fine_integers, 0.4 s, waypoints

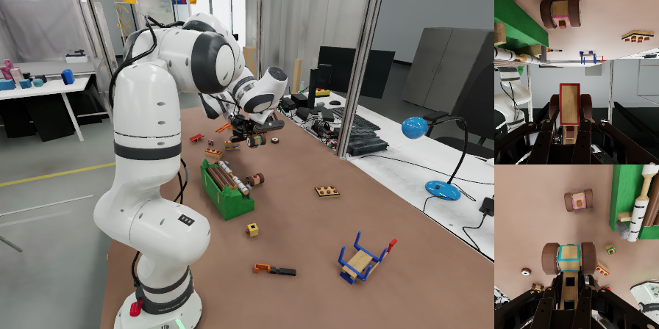R 450 5 249, 0 56 -83, -100 -1 0, 32. L 449 27 213, 3 -100 -4, 100 3 0, 31. Camera 53 -936 716, 30 79 -53, 93 -36 0
44973,494,24936,-18917,18758,5723,3224,44901,2696,21342,12151,12580,-11650,3117

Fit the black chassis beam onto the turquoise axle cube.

45226,-148,24825,-19602,19046,5161,0,45056,3894,21052,12176,12798,-11467,0
